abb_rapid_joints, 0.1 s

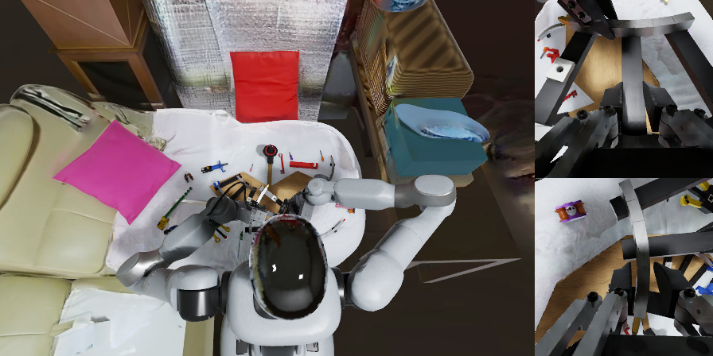R joints 31 43 -88 117 -11 2 -43, 364 -35 235, 9 40 -91, 27 87 41, 25. L joints 40 -42 13 -126 23 20 64, 364 44 241, 26 -51 -82, -81 35 -47, 22. Camera -80 34 1396, 47 -1 -88, -2 -100 -1
T_ROB_R: MoveAbsJ [31.3,43.1,-87.9,117.1,-10.8,2.2,-42.9], vmax, fine, tool0;
T_ROB_R: g_MoveTo 24.9;
T_ROB_L: MoveAbsJ [40.1,-41.7,13.1,-125.7,23.3,20.1,64.0], vmax, fine, tool0;
T_ROB_L: g_MoveTo 22.0;

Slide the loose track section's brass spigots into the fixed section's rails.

T_ROB_R: MoveAbsJ [32.5,41.8,-87.7,118.0,-10.2,2.9,-43.7], vmax, fine, tool0;
T_ROB_R: g_MoveTo 25.7;
T_ROB_L: g_MoveTo 0.0;
